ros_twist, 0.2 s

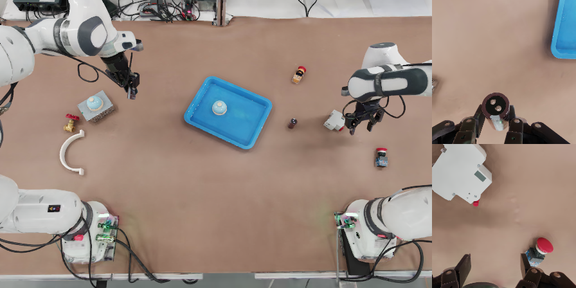R 328 -542 100, -48 -17 -86, 20 -98 9, 64. L 456 357 209, -25 -11 -96, -38 -90 20, 29. Camera -70 35 1045, 35 0 -94, 0 -100 0

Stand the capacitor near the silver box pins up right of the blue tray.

right_twist: {linear: {x: -0.091, y: -0.174, z: -0.008}, angular: {x: 0.06, y: -0.11, z: -0.49}}
right_gripper: {position: 0.064}
left_twist: {linear: {x: -0.038, y: -0.292, z: 0.000}, angular: {x: -0.24, y: -0.35, z: -0.34}}
left_gripper: {position: 0.000}
